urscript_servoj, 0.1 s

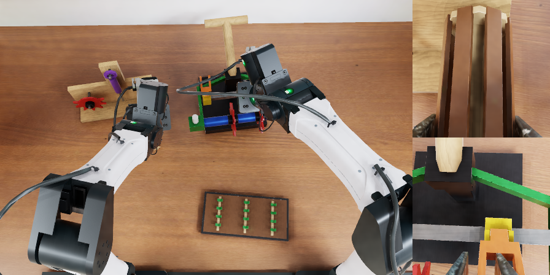R joints 27 104 85 -38 8 17, 426 -55 168, 56 12 -82, 15 -99 -4, 15. L joints -12 100 56 -9 -19 -13, 425 207 77, 63 18 -76, 15 -98 -12, 43. Camera 25 41 881, 37 2 -93, 0 -100 -2
servoj([0.4675, 1.8076, 1.4909, -0.6695, 0.1441, 0.2972]) # right
rq_move(212) # right
servoj([-0.2174, 1.7401, 0.9752, -0.1636, -0.3334, -0.2199]) # left
rq_move(136) # left

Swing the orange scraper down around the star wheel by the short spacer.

servoj([0.4540, 1.7967, 1.4449, -0.6742, 0.1666, 0.2972]) # right
rq_move(215) # right
rq_move(166) # left
